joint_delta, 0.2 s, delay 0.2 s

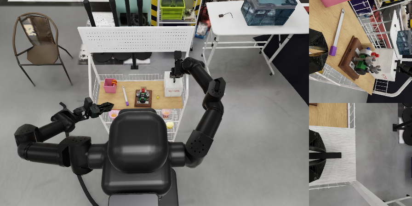R joints -84 -33 87 -57 -124 53 -42, 653 -236 173, 42 0 -91, 0 -100 0, 12. L joints -42 77 -85 -101 58 -15 -20, 453 213 112, 51 -75 -42, -83 -56 0, 0. Camera -196 -49 1268, 50 -3 -87, -3 -100 2

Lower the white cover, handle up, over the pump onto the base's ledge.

R466489482480441531434488
